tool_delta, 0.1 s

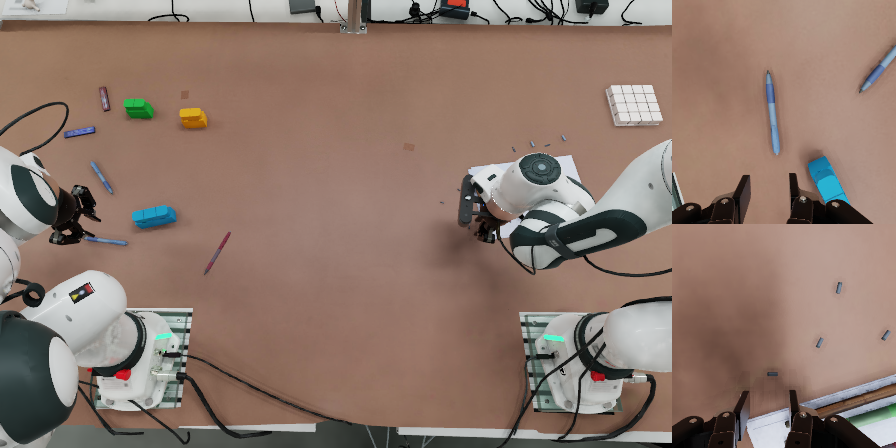R 386 1013 332, 2 100 1, 19 -1 98, 37. L -570 897 293, 1 100 -1, 22 0 98, 36. Camera 1038, 0 95 32, 100 0 0

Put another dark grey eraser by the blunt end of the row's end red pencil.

R513502509501502500501 L508498550505498493501
